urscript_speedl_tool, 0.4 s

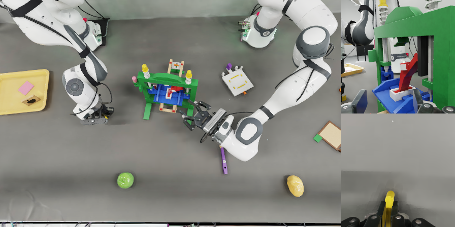R -394 1045 347, 1 100 0, -100 1 -5, 8. L 31 871 327, -77 -1 64, 64 0 77, 60. Camera 1061, -4 95 32, 100 4 0

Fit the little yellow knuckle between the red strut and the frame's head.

speedl(in_tool([-0.002, 0.000, 0.000, 0.00, -0.01, 0.00]), a=5) # right
rq_move(186) # right
speedl(in_tool([0.000, 0.000, 0.000, 0.00, 0.00, 0.00]), a=5) # left
rq_move(75) # left
